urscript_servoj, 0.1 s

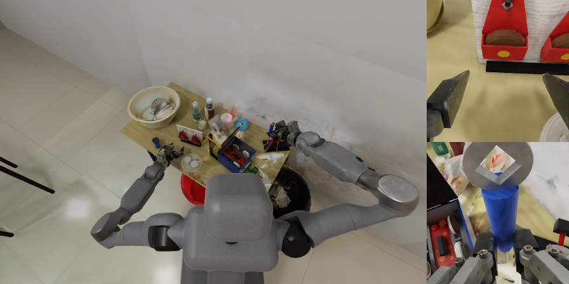R joints -97 -25 54 109 103 -23 0, 567 -243 271, 61 37 -70, 53 -85 1, 18. L joints 53 -32 1 -96 -54 6 -2, 586 304 78, 86 -29 -42, -32 -95 0, 76. Camera -101 48 1292, 51 2 -86, 2 -100 -1
servoj([-1.7012, -0.4334, 0.9387, 1.9028, 1.7908, -0.3933, -0.0031]) # right
rq_move(204) # right
servoj([0.9310, -0.5598, 0.0217, -1.6730, -0.9363, 0.1101, -0.0400]) # left
rq_move(35) # left

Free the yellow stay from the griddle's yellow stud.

servoj([-1.7416, -0.5564, 1.0167, 1.8006, 1.8183, -0.3896, -0.1161]) # right
rq_move(246) # right
